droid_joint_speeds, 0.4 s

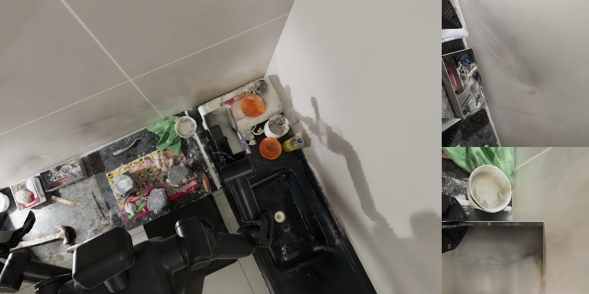R joints 24 -32 -32 -129 -41 68 10, 383 -421 187, 64 9 -76, 7 -100 -6, 5. L joints 4 7 48 -130 -31 48 -90, 375 452 292, 77 -27 -58, -34 -94 -1, 103. Camera 134 -370 1490, 13 -5 -99, -39 -92 0

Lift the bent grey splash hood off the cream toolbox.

[0.38, 0.14, -0.14, -0.15, 0.03, -0.14, 0.10, 1.00, 0.00, 0.00, 0.00, 0.00, 0.00, 0.00, 0.00, 0.00]
